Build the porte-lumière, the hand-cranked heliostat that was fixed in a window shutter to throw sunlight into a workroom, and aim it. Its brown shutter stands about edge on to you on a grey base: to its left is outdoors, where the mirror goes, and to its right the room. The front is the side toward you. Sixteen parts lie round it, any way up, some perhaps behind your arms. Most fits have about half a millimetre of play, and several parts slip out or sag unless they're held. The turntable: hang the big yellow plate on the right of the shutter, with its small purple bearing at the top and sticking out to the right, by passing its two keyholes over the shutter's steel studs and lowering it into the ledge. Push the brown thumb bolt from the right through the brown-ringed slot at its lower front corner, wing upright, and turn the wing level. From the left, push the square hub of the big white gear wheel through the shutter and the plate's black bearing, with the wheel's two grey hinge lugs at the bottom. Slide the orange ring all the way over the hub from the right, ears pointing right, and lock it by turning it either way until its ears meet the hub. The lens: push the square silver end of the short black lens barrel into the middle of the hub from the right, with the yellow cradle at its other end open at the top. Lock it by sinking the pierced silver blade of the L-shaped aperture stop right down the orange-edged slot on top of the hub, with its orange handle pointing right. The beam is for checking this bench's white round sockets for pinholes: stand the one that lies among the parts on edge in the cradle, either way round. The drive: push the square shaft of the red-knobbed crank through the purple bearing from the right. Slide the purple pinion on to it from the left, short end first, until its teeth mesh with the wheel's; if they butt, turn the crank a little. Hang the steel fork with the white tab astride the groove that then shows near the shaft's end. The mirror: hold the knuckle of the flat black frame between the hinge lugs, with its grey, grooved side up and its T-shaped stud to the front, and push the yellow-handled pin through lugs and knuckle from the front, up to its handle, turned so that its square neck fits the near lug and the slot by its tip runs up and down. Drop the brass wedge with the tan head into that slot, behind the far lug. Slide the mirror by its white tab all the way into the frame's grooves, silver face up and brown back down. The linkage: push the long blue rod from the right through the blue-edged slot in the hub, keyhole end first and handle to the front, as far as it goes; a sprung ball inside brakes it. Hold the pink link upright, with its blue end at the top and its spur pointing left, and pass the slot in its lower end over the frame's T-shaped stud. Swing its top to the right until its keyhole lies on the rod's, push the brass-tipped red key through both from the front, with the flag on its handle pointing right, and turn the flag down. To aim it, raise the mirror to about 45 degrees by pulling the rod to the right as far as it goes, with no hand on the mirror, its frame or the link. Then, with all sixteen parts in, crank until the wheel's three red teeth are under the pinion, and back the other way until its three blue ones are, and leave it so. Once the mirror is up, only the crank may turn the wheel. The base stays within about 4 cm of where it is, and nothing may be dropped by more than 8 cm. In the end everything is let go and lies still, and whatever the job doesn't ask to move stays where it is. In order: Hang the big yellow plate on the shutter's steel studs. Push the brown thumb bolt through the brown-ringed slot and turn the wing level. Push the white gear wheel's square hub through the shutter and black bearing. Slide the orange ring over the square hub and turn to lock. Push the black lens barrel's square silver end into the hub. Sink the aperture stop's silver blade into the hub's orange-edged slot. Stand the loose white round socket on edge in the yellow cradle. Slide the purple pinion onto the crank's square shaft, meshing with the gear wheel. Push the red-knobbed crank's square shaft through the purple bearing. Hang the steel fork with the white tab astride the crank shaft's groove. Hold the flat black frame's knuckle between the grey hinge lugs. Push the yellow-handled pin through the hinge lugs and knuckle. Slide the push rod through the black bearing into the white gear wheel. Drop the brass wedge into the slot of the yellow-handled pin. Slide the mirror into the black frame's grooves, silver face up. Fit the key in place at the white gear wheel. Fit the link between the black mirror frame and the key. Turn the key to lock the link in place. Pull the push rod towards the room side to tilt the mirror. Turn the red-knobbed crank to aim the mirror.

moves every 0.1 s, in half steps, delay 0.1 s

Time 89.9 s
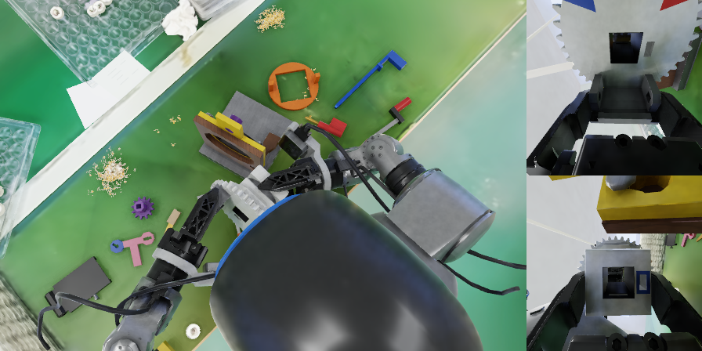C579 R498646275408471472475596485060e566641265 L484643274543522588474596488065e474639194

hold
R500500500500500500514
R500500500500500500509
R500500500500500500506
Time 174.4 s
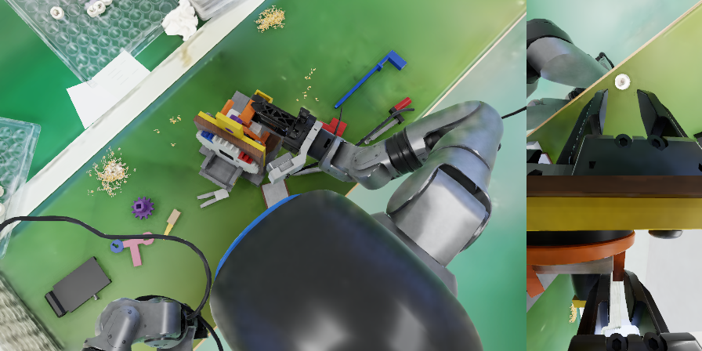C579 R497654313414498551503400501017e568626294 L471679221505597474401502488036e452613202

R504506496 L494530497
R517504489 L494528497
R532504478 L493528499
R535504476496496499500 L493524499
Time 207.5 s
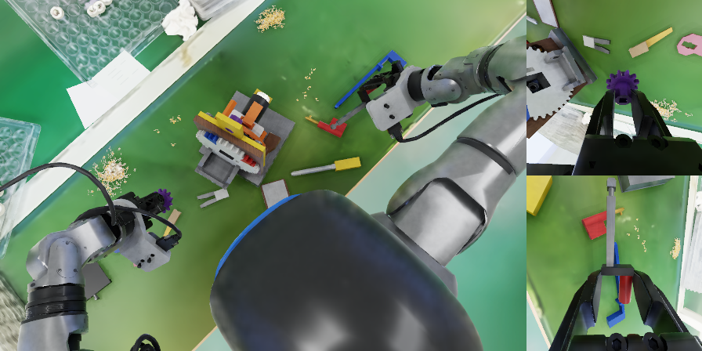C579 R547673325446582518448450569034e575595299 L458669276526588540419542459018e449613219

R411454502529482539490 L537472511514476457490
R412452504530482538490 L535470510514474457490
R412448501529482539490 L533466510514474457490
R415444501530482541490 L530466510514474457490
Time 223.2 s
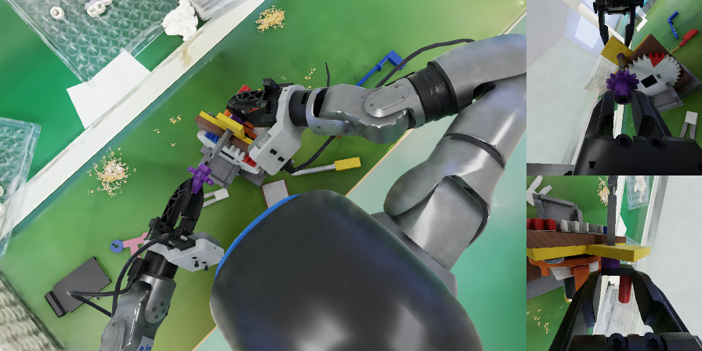C579 R492643307422560520447421530034e569602304 L478643279534514593550581469018e457620196

R497500492 L500500503
R497500492 L501500507
R497500492 L503500508
R497500494 L503502508
R497500494 L501502507
R496500493 L504500507
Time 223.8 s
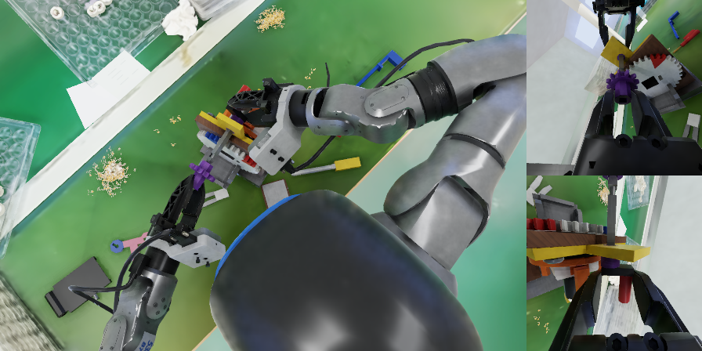C579 R492643307422560520447421530034e569602304 L478643281534514593550581469018e457621197

R499500493 L504500507
R499500493 L506500506
R499500493 L506498506
R499500493 L506500506
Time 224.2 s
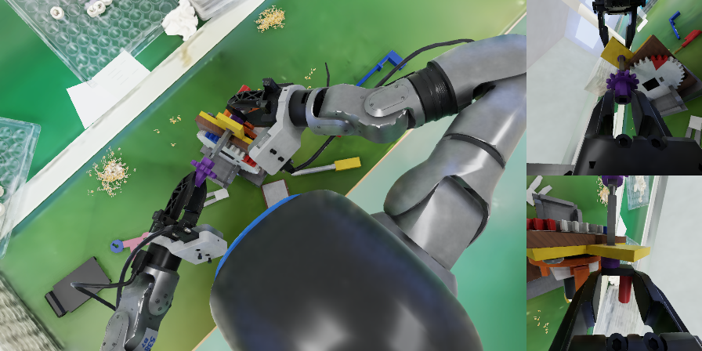C579 R492643307422560520447421530034e569602304 L479643282534514593550581470018e457622197

R499500493 L506500508
R499500493 L509500511
R499500493 L510500513
R499500493 L509500514
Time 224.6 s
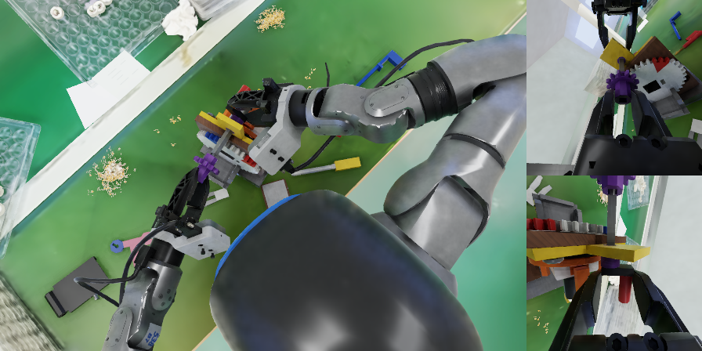C579 R492643307422560520447421530034e569602304 L480643284534514593550581470018e457623199

R499500493 L509500511500500503490
R499500493 L509500511
R499500493 L507500513
R499500493 L509500511
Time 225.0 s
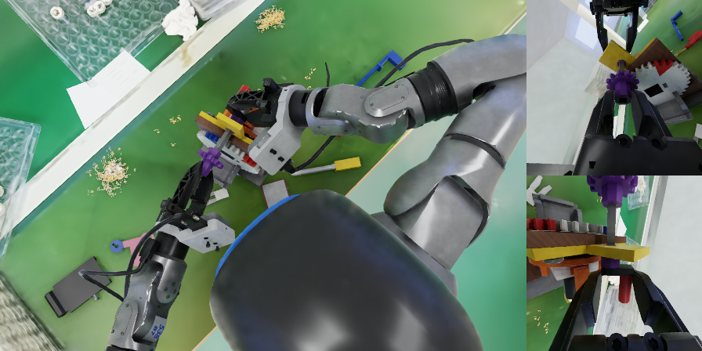C579 R492643307422560520447421530034e569602304 L481643286534514593550581470018e457624200

R499500493 L509500511
R499500493 L509500514
R499500493 L509500514
R499500493 L509500514
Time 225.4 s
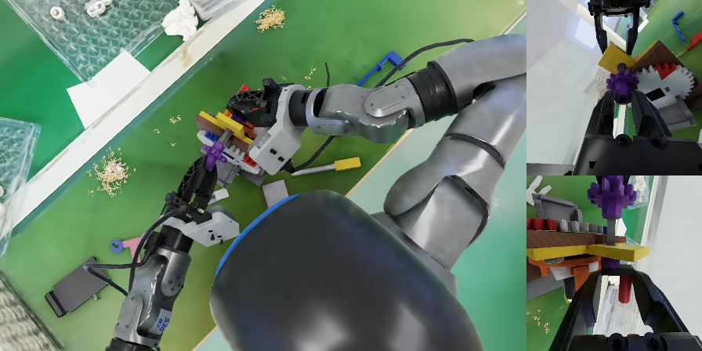C579 R492643307422560520447421530034e569602304 L483643288534514593550581470018e457626202

R499500493 L509500514
R499500493 L509500511
R497500492 L509502511
R499500493 L509500514
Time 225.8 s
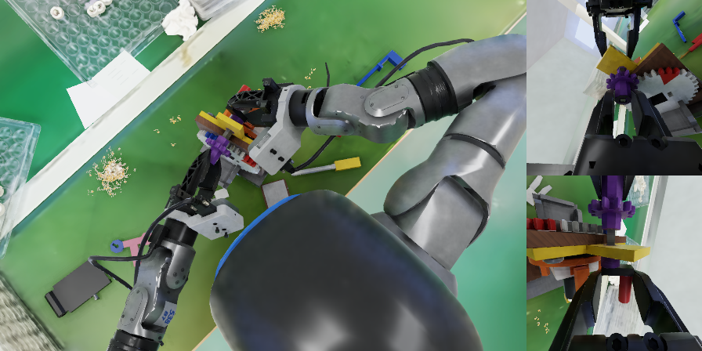C579 R492643307422560520447421530034e569602304 L484643290534514593549581470018e457628204

R497500492 L500500500
R497500492 L500500500
R497500494
R499500493
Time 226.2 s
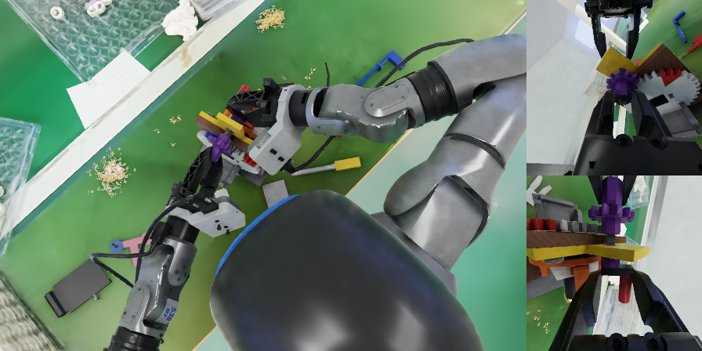C579 R492643307422560520447421530034e569602304 L484643291534514593549582469018e457628205

R499500493
R499500493
R497500494494498494490 L500500500496500493490
R497500494489498489490 L500500500493500487490
R499502493487498485490 L500500500490500482490
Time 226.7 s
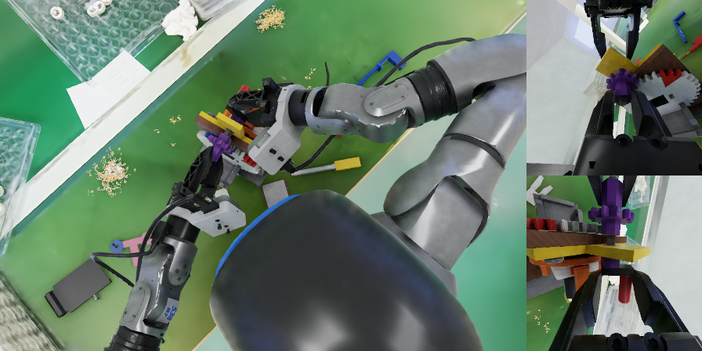C579 R492643307423561519445422530034e569602304 L485643291534515593550581469018e457628205

R499502493486498483490 L500500500490500482490
R499502493489498489490 L500500500493500487490
R499502493491498494490 L500500500496500493490
R497500494
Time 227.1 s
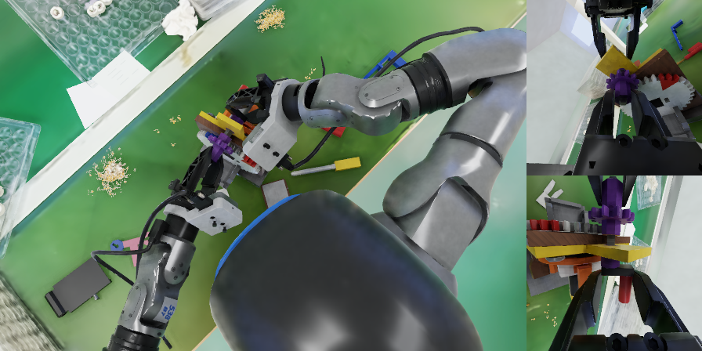C579 R492643307428568516439428534034e567602305 L485643291535516592557575465018e457628205

R497500494
R499500493
R499500493
R499500493
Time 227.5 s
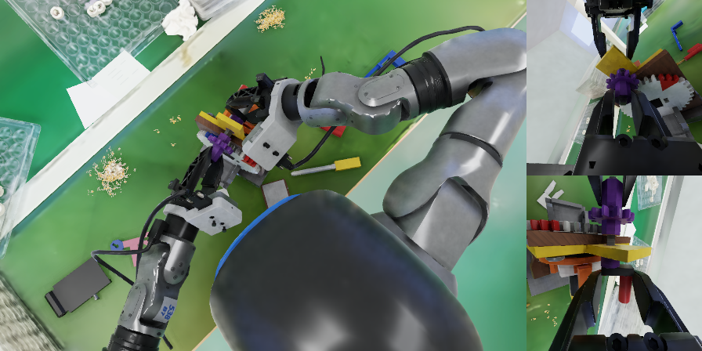C579 R492643307429568515439429534034e567602305 L485643291535516592557574465018e457628205

R497500492
R499500493 L500500503
R499500493 L503500506
R499500493 L504500507
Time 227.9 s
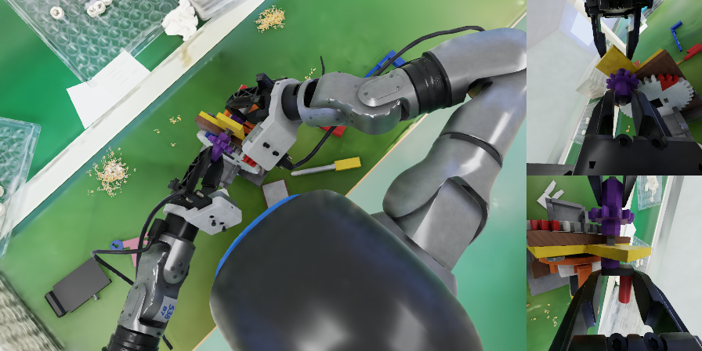C579 R492643307429568515439429534034e567602305 L485643291536516592557574465018e457628206

R497500494 L504500510
R497500492 L504500510
R499500493 L506500508
R499500493 L503500506
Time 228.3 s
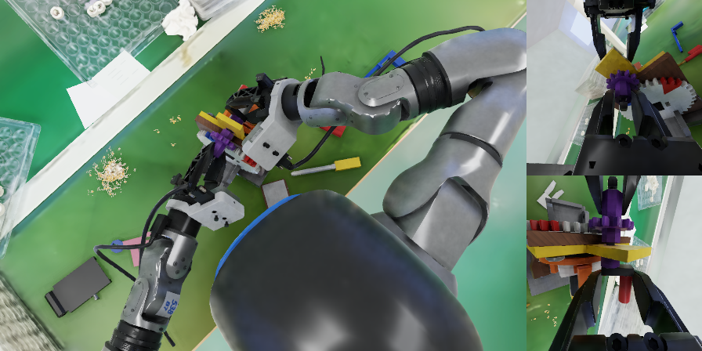C579 R492643307429568515439429534034e567602305 L486643293536517592558573464018e458629207

R497500492
R499500493
R499500493
R499500493
R499500493
R499500493
R499500493
R499500493 L499500501500500500514
R497500492 L499500501499500499509
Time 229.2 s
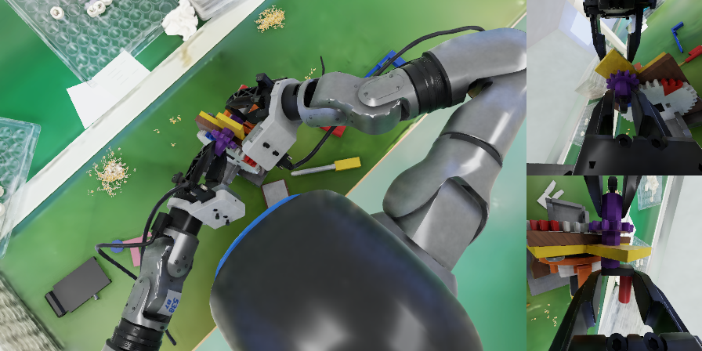C579 R492643307429568515439429534034e567602305 L486643293535517592558573464019e458629207

R499500493 L499500501499500499506
R499500493
R497500492 L493496485
R499500493 L487492468
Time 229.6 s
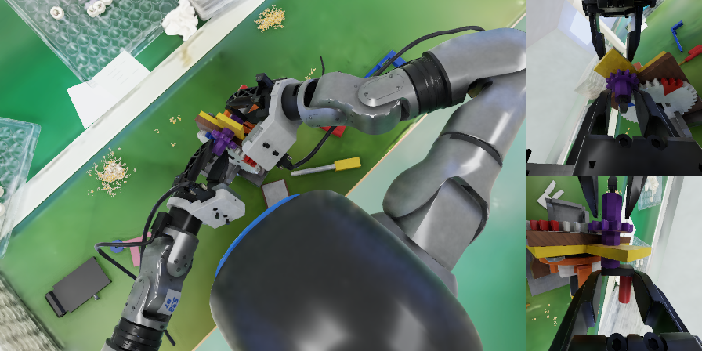C579 R492643307429568515439429534034e567602305 L485644293535518592558573464027e457629207

R499500493 L485486458
R497500492 L488480458
R499500493 L484492462497504500500
R499500493 L480502466492506500500
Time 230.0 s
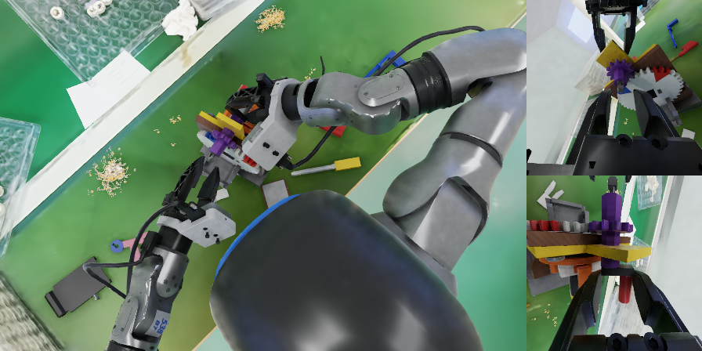C579 R492643307429568515439429534034e567602305 L482644286535520592557573463027e457624201

R499500493 L471520472477510500500
R499500493 L459540476465512502500
R499500493 L450546479459512502504
R499500493 L449548478458510500500
